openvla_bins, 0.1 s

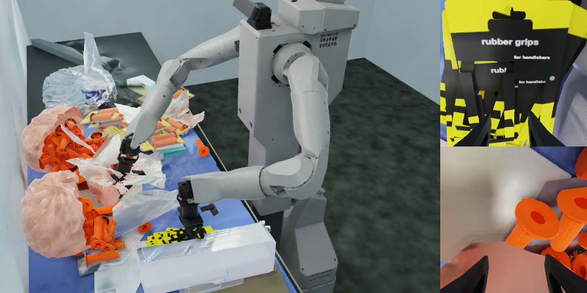R -435 195 1887, -30 91 28, 50 40 -77, 52. L -109 324 1673, 0 83 56, 37 52 -77, 35. Base. Head 0 66. Camera 1316, 0 -83 -56

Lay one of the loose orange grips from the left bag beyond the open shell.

124 126 132 132 135 131 150 128 128 129 128 128 128 98 128 128 128 128 128
